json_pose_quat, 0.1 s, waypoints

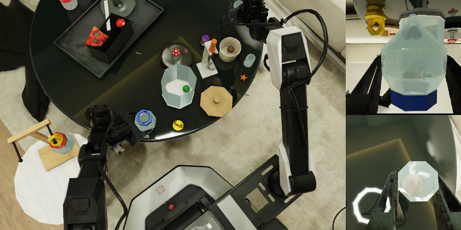R 568 -608 119, 69 -35 -63, -34 -93 15, 31. L 423 -88 96, 1 -82 -57, 100 2 0, 66. Camera 167 -18 992, 23 -17 -96, -59 -81 0
{"right": {"position": [0.568, -0.608, 0.119], "rotation": [0.140, 0.895, -0.124, 0.406], "gripper": 0.031}, "left": {"position": [0.423, -0.088, 0.096], "rotation": [0.329, 0.620, 0.634, -0.324], "gripper": 0.066}}

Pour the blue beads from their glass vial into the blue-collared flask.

{"right": {"position": [0.539, -0.653, 0.059], "rotation": [0.113, 0.876, -0.231, 0.409], "gripper": 0.018}, "left": {"position": [0.423, -0.088, 0.097], "rotation": [0.330, 0.620, 0.634, -0.324], "gripper": 0.052}}
